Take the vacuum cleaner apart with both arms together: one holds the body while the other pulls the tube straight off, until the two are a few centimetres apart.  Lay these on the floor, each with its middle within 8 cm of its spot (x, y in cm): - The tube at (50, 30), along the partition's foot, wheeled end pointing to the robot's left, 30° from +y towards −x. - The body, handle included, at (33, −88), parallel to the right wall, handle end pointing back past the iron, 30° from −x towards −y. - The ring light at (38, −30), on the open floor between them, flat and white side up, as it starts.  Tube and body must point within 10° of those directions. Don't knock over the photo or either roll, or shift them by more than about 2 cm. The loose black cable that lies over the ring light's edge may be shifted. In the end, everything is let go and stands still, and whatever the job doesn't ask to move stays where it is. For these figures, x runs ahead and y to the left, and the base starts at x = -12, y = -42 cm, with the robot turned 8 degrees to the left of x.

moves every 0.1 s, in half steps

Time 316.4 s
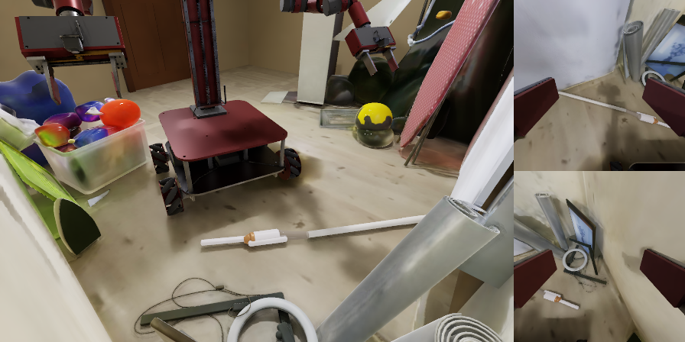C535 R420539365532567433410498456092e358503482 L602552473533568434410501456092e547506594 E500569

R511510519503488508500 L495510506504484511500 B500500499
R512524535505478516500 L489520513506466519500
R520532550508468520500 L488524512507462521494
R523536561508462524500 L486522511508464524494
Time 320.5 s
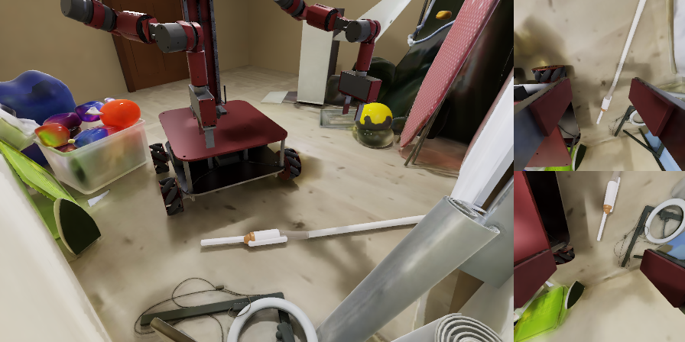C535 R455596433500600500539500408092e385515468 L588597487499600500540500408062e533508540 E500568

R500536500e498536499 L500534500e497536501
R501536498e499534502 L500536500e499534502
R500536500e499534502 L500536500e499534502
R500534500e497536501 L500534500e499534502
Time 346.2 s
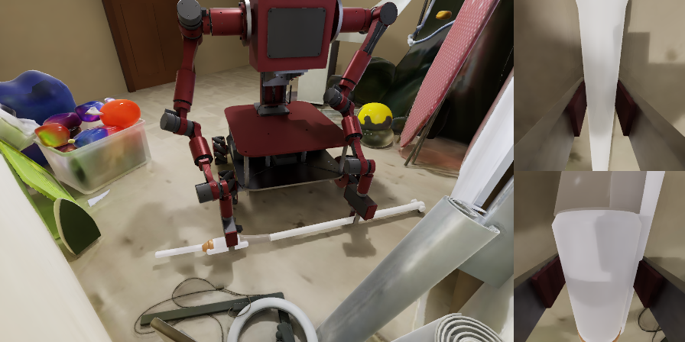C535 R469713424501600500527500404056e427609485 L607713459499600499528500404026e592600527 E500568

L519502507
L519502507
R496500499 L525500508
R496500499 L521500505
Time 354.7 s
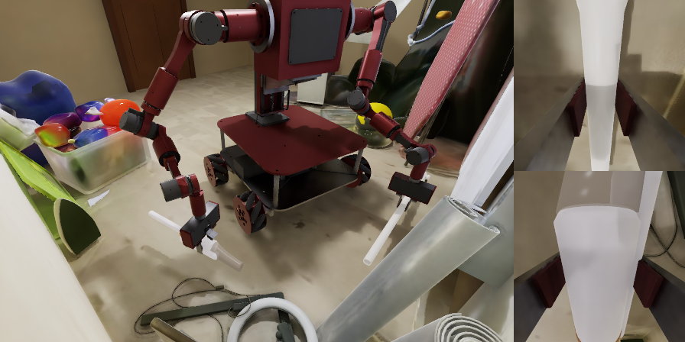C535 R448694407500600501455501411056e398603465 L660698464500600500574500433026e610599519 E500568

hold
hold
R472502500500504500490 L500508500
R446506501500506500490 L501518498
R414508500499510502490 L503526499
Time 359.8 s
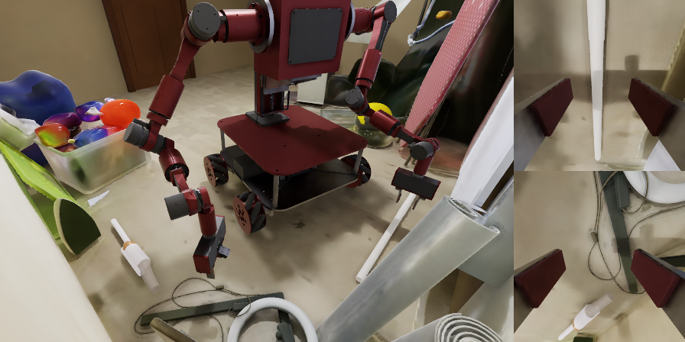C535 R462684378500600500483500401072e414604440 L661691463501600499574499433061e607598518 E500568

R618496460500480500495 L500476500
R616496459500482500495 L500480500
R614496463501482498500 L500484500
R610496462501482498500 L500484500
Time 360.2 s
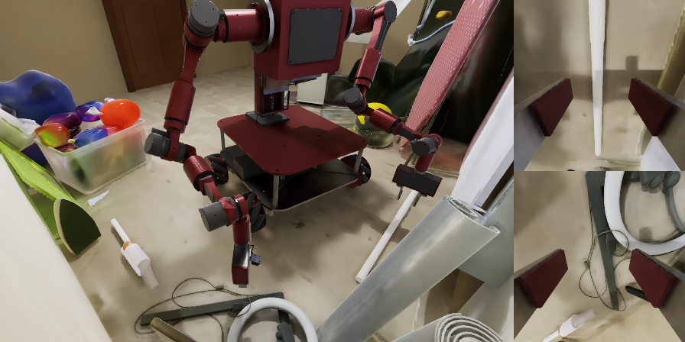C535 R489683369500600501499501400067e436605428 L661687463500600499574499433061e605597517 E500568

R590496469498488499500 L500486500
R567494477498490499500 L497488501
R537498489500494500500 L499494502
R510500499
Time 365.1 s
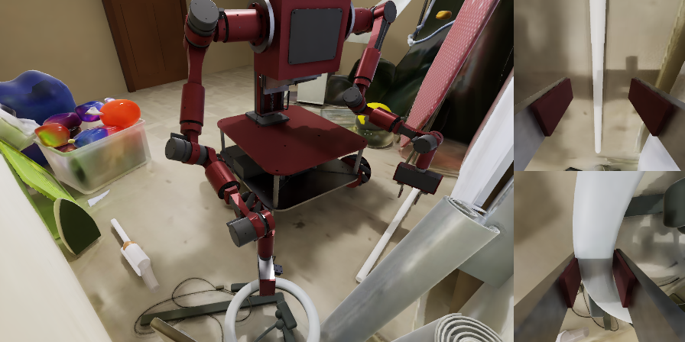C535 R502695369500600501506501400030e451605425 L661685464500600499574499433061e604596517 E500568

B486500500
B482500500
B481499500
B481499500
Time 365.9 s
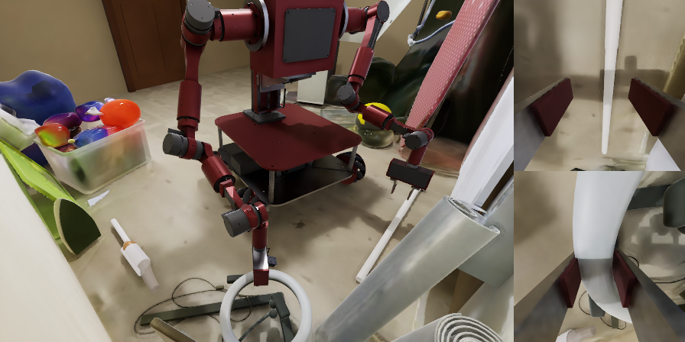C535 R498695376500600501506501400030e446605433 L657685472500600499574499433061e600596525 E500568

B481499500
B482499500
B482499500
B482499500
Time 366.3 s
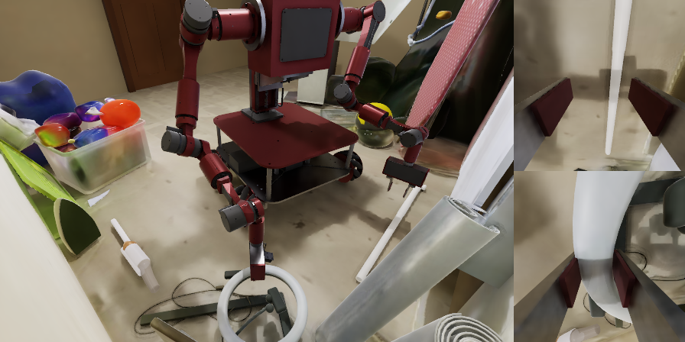C535 R495695380500600501506501400030e444605437 L654685476500600499574499433061e597596529 E500568

B481499500
B481499500
B481499500
B481499500
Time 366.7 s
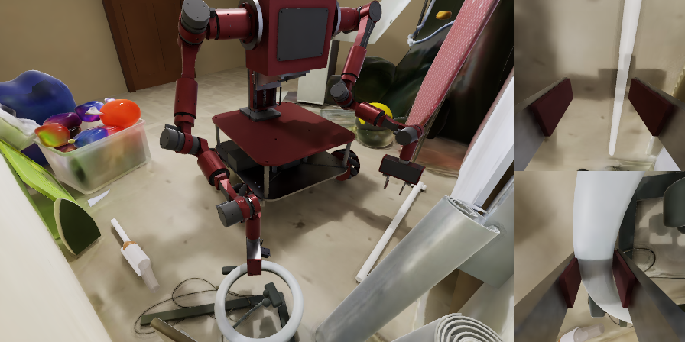C535 R493695384500600501506501400030e442605441 L652685480500600499574499433061e595596533 E500568

B481499500
B481499500
B481499500
B481499500
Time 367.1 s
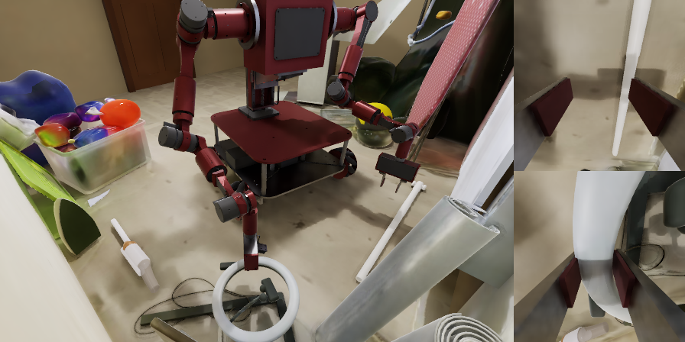C535 R490695389500600501506501400030e439605445 L649685484500600499574499433061e592596537 E500568

B481499500
B481499500
B481499500
B482499500
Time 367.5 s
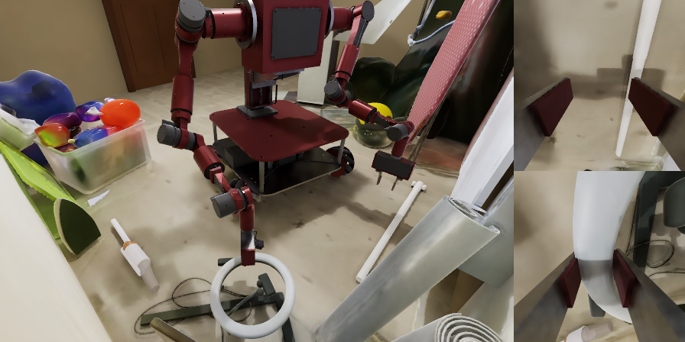C535 R488695393500600501506501400030e437605449 L647685488500600499574499433061e590596541 E500568

B482499500
B482499500
B481499500
B481499500
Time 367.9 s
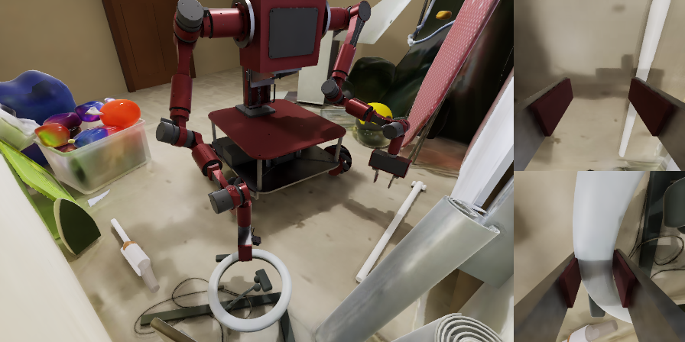C535 R486695397500600501506501400030e434605453 L645685492500600499574499433061e588596545 E500568

B481499500
B481499500
B481499500
B481499500
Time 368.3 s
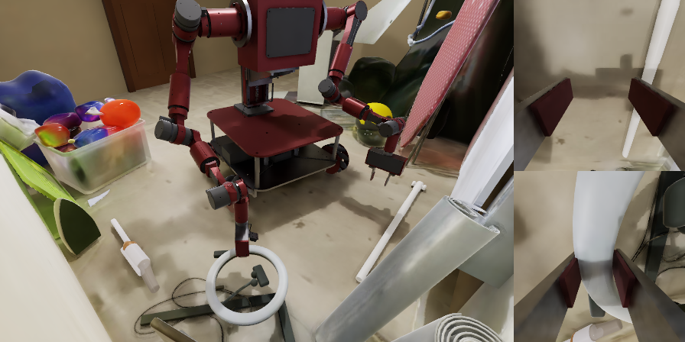C535 R483695401500600501506501400030e432605458 L642685497500600499574499433061e585596550 E500568

B481499500
B481499500
B481499500
B482499500
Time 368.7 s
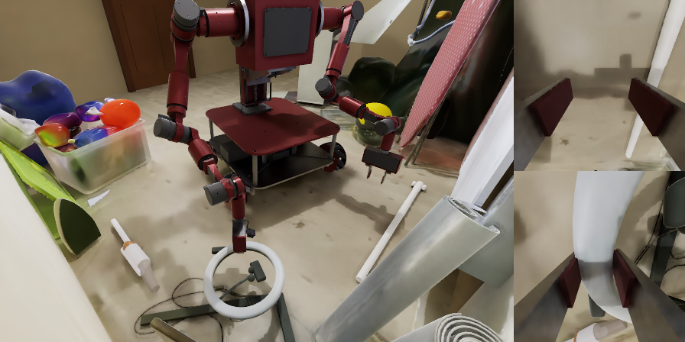C535 R481695405500600501506501400030e429605462 L640685501500600499574499433061e583596554 E500568

B482499500
B482499500
B481499500
B481499500
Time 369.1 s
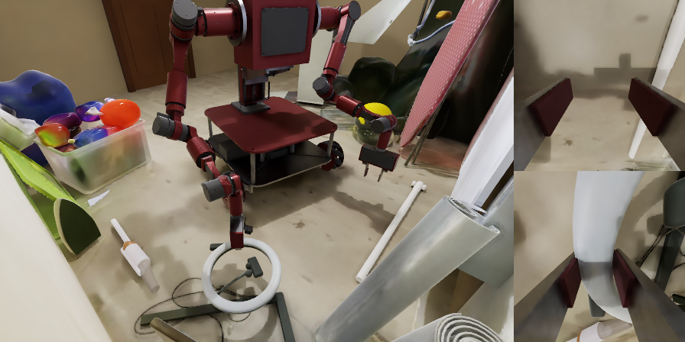C535 R478695409500600501506501400030e427605466 L637685505500600499574499433061e580596558 E500568

B486499500
B491499500
hold
hold
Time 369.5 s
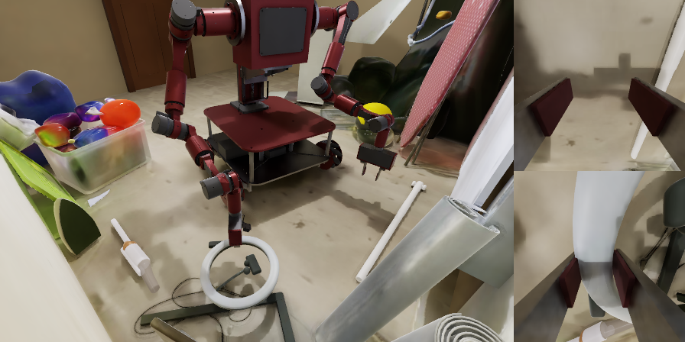C535 R477695412500600501506501400030e425605468 L636685507500600499574499433061e579596560 E500568

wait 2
R501502514500478500490
R503504527500456500490
R505504531500452500490
R503504530500452500490
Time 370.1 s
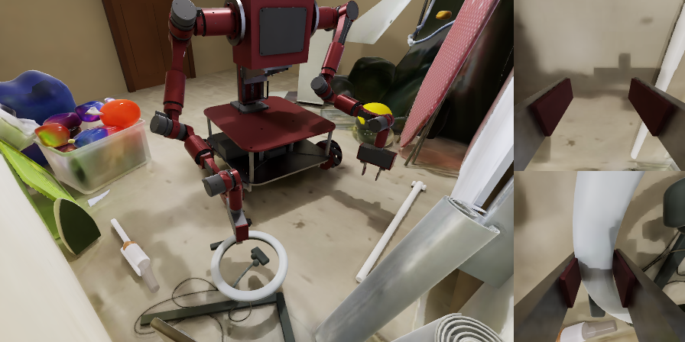C535 R478695416500600501531501405030e423606470 L636685507500600499574499433061e579596560 E500568

R502504532500452500490
R502504532500452500490
R502504532500452500490
R503504530500452500490
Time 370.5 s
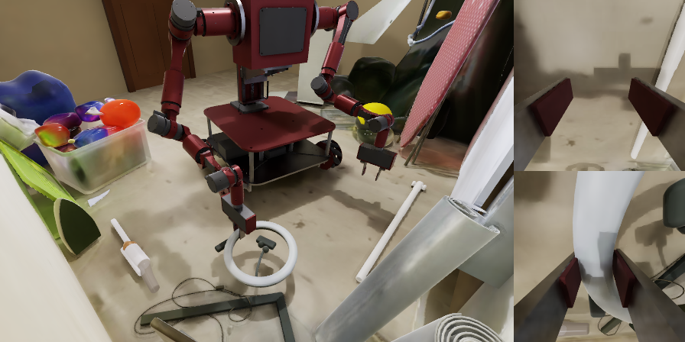C535 R479696423500600501568500426030e419607471 L636685507500600499574499433061e579596560 E500568

R503504530500452500490
R503502530500452500490
R504504533500452500490
R505504531500452500490
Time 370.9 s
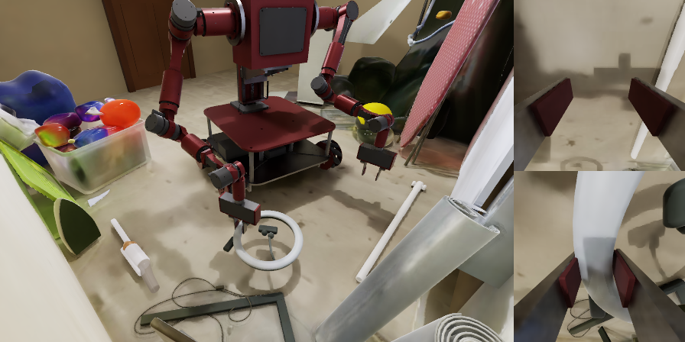C535 R480696430500600501590500457030e415607472 L636685507500600499574499433061e579596560 E500568

R503504530500452500490
R503504530498452499490
R503506527498452499490
R502508524500452500490
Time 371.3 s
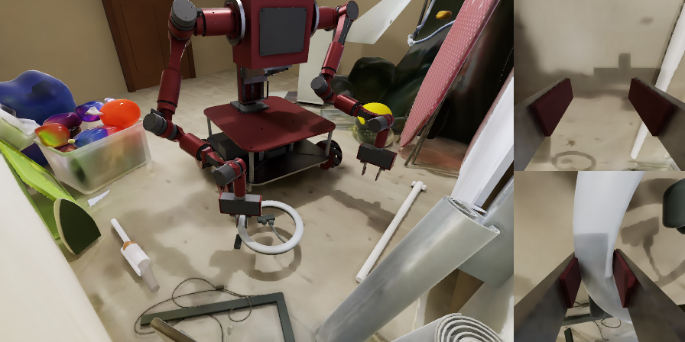C535 R480697435501600500599499488030e413607472 L636685507500600499574499433061e579596560 E500568

R502520520500466500490
R503530515500482500490
R501546510500492500490
R502558504
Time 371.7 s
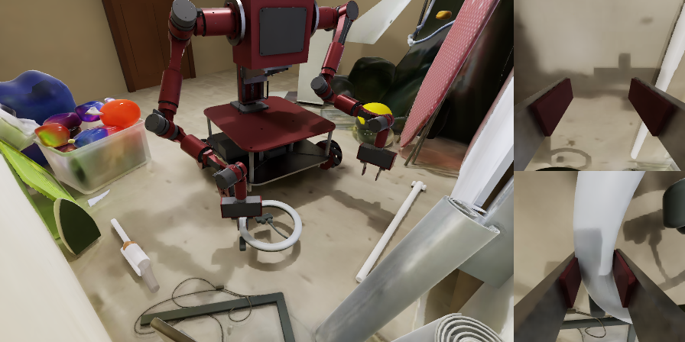C535 R481705438501600499600499506030e414608473 L636685507500600499574499433061e579596560 E500568

R501548503
R502534501
R502528501
R502528501
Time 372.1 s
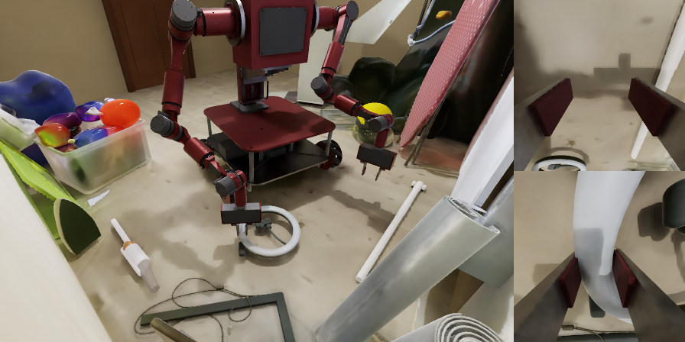C535 R480713438500600500600500506030e417609475 L636685507500600499574499433061e579596560 E500568

R502516501
hold
hold
hold
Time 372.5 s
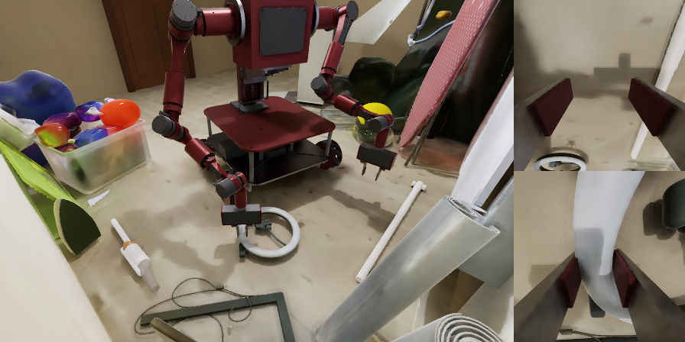C535 R480714439500600500600500506030e418609475 L636685507500600499574499433061e579596560 E500568

R500500500500500500533
R500500500500500500533
R500500500500500500519
hold
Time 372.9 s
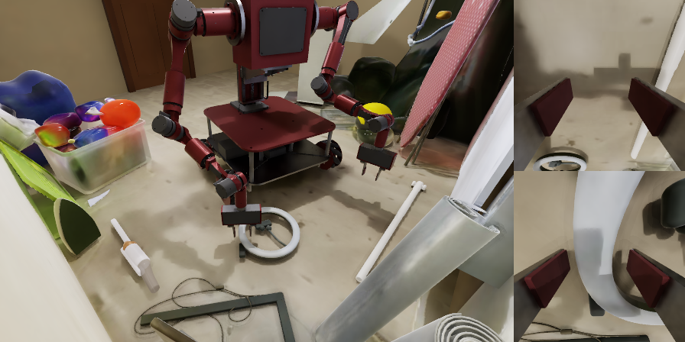C535 R480714439500600500600500506062e417609475 L636685507500600499574499433061e579596560 E500568

hold
hold
R500474500
R500448500
R498418499
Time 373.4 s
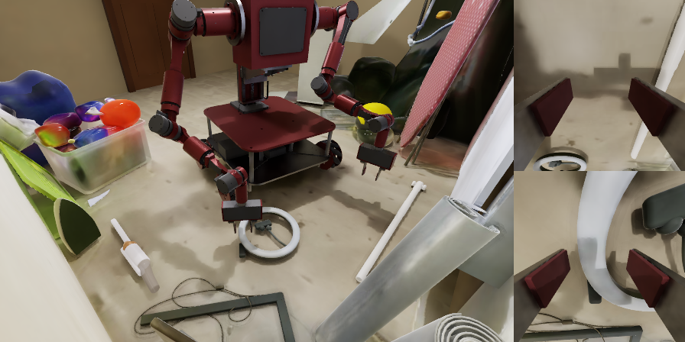C535 R481706439501600500600499507062e415608474 L636685507500600499574499433061e579596560 E500568

R498396499
R498390496
R498390496
R499410497
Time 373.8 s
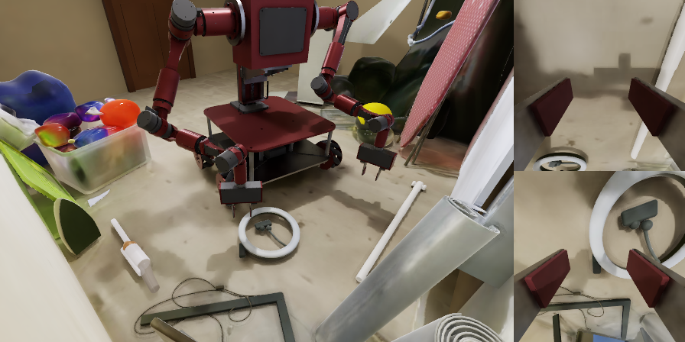C535 R481683439501600500600499507062e409605469 L636685507500600499574499433061e579596560 E500568

R499432497
R500466500
R500492500
hold
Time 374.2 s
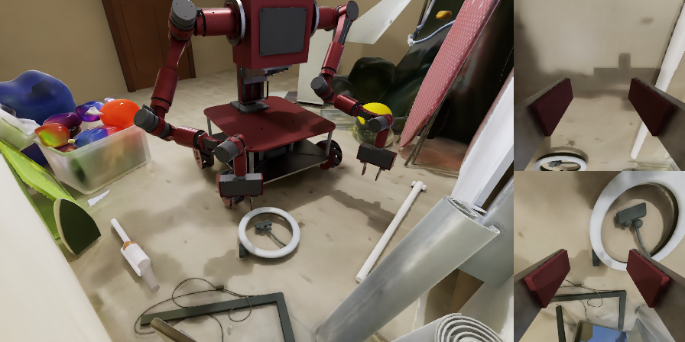C535 R481676438501600500600499507062e408603467 L636685507500600499574499433061e579596560 E500568

hold
hold
hold
hold
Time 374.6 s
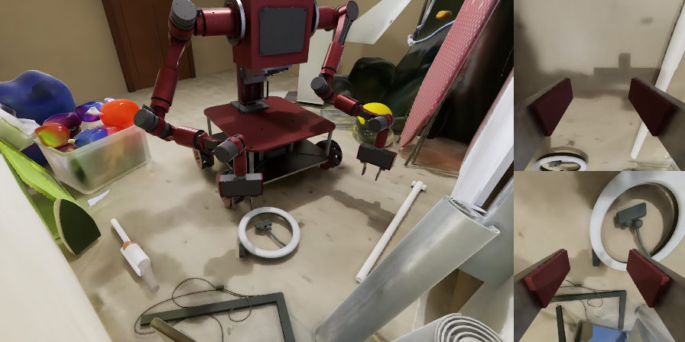C535 R481676438501600500600499507062e408603467 L636685507500600499574499433061e579596560 E500568

hold
hold
hold
hold
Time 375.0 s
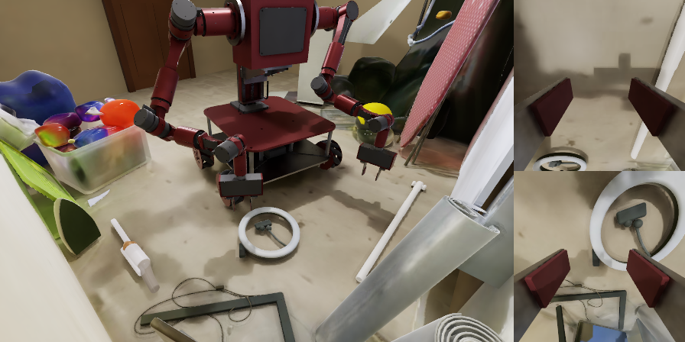C535 R481676438501600500600499507062e408603467 L636685507500600499574499433061e579596560 E500568

hold
hold
hold
